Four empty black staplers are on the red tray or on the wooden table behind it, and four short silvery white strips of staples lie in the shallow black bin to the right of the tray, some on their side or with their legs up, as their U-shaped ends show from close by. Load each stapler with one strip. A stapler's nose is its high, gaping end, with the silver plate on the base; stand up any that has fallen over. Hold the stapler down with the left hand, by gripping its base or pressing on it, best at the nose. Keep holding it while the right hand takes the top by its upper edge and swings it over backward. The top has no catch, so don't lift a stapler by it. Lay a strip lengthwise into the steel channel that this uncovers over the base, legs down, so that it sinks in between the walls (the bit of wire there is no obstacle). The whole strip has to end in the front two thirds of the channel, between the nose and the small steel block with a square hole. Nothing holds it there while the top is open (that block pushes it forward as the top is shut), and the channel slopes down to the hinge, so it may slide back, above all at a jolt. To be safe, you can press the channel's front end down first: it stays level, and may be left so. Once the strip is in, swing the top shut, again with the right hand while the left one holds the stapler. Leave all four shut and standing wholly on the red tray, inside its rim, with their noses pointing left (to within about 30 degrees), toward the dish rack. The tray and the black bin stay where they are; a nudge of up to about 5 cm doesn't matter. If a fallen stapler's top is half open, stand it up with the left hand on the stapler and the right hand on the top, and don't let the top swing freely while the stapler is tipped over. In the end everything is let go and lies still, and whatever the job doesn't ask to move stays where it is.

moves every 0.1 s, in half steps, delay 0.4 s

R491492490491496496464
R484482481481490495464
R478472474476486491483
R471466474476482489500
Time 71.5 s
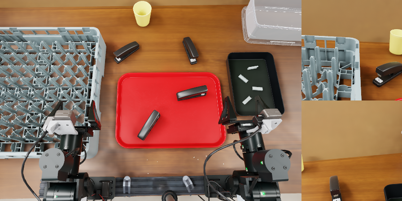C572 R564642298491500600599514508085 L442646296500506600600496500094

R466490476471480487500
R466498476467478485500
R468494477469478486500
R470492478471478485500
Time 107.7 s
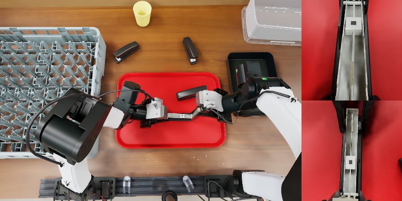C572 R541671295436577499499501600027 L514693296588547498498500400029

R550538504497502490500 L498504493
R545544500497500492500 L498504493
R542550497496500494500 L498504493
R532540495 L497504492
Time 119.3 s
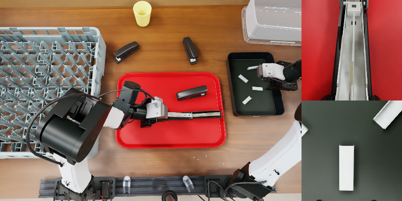C572 R610686326476597500508502600033 L514693296588547500500499400029

R482512497 L498504489
R482510502500500500500 L498504489
R483510506 L498504489
R481512504 L498504489
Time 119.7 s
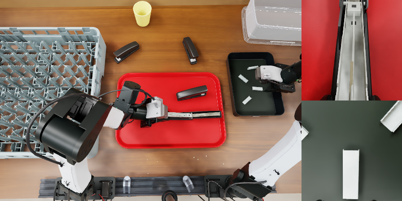C572 R609689324475597499508503600033 L514693296588547500500499400029

R482514502 L498504489
R483514500 L498504489
R484514498 L498504489
R484510498 L498504489
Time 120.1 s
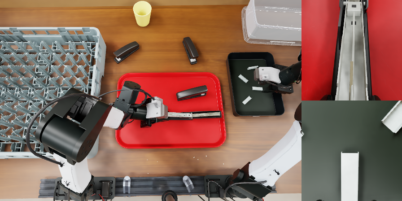C572 R609691325476597501508501600033 L514693296588547500500499400029

R483506500 L498504489
R483504500 L498504489
R483504500 L498504489
R485504499 L498504489
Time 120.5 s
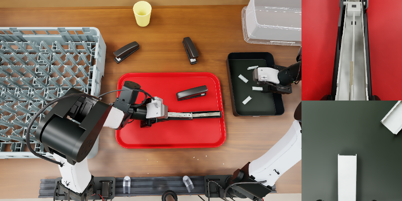C572 R609692325476597500508502600033 L514693296588547500500499400029

R491502501 L498504489
L498504489
L498504489
L498504489
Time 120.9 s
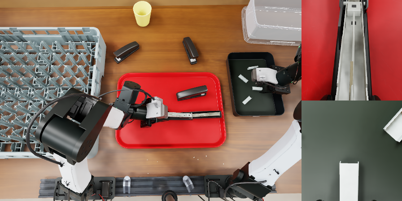C572 R607693325476597499508503600033 L514693296588547500500499400029

L498504489
L498504489
L498504489
L498504489
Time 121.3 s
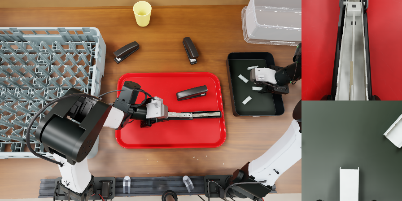C572 R607693325476597499508503600033 L514693296588547500500499400029

R500504500 L498504489
R500508500 L498504489
R500512500 L498504489
R499514497 L498504489
R499510497 L498504489
R499508497 L498504489
R499508497 L498504489
R499508497 L498504489
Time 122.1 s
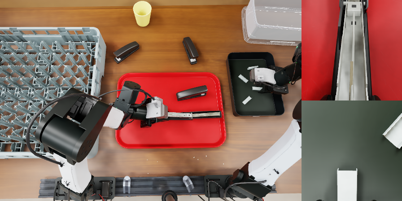C572 R607694325476597500508502600033 L514693296588547500500499400029

R499508497499500502475 L498504489
R499508497499500502475 L498504489
R499508491497500501490 L498504489
R498508489 L498504489
R498508489 L498504489
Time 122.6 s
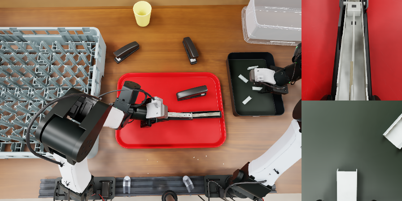C572 R607694326476597502508500600019 L514693296588547500500499400029

R497506490 L498504489
R498508489 L498504489
R497506490 L498504489
R498506489 L498504489
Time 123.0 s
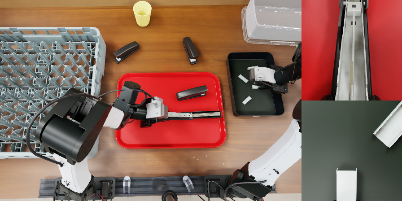C572 R607694326476597502508500600012 L514693296588547500500499400029

R497508490 L498504489
R497506490 L498504489
R498506489 L498504489
R497506490 L498504489
R497508490 L498504489
R500506489 L498504489
R498506489 L498504489
R497506490 L498504489
R497508490 L498504489
R497508490 L498504489
R497466497501500498500 L498504489
R495426502503498497500 L498504489
R467396490504496501500 L498504489
R453368499513496501500 L498504489
R443366504519496501500 L498504489
R437386497518498505500 L498504489
R430412486512498509500 L498504489
R446436490510500508500 L498504489
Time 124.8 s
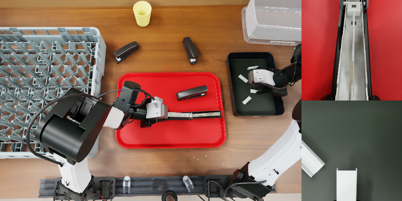C572 R602688321472596493506509599012 L514693296588547500500499400029

R443442491512500509500 L498504489
R435442486512502509500 L498504489
R420440480511500511500 L498504489
R438444489512502509500 L498504489
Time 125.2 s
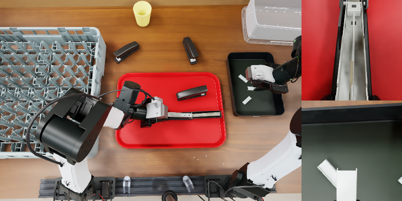C572 R591676317469595494503507600012 L514693296588547500500499400029

R438450489511502511500 L498504489
R431458485511502511500 L498504489
R416460479510502512500 L498504489
R437460491514502509500 L498504489
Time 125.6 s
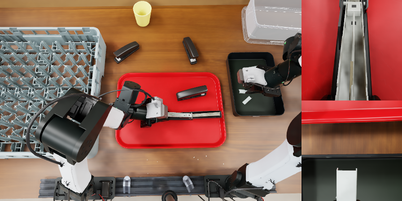C572 R581672313466594493500507600012 L514693296588547500500499400029

R438464494514504509500 L498504489
R431468489513504511500 L498504489
R416470483512502513500 L498504489
R439468492511504511500 L498504489
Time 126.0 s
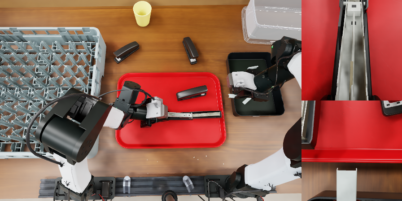C572 R570671308462592491499509600012 L514693296588547500500499400029

R439470492511504511500 L498504489
R431476489510504512500 L498504489
R416478479510502514500 L498504489
R438474487510504512500 L498504489
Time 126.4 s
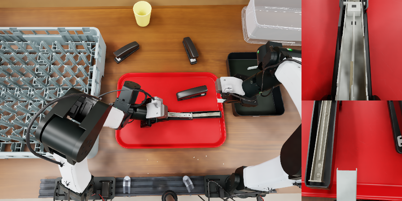C572 R559671303458590490497509600012 L514693296588547500500499400029

R438478489508506514500 L498504489
R432484487508506514500 L498504489
R420490478507504515500 L498504489
R417494481506508517500 L498504489
